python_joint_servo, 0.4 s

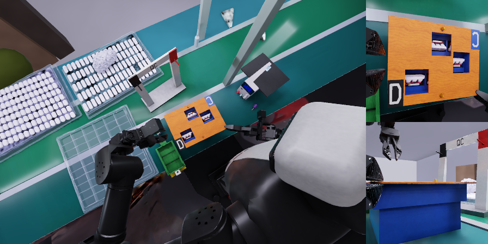R joints 46 -25 4 -108 -83 28 42, 205 -84 114, 66 75 0, 0 0 -100, 3. L joints -15 74 -20 -126 18 31 -73, 345 224 221, -7 -52 -85, -99 12 0, 19. Camera 227 192 927, 16 -10 -98, -53 -85 0
right.servo_j([0.807, -0.439, 0.062, -1.892, -1.457, 0.487, 0.736])
right.gripper.move(0.003)
left.servo_j([-0.269, 1.300, -0.345, -2.198, 0.306, 0.539, -1.280])
left.gripper.move(0.019)

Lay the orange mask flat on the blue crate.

right.servo_j([0.805, -0.440, 0.061, -1.893, -1.459, 0.488, 0.727])
right.gripper.move(0.020)
left.gripper.move(0.018)
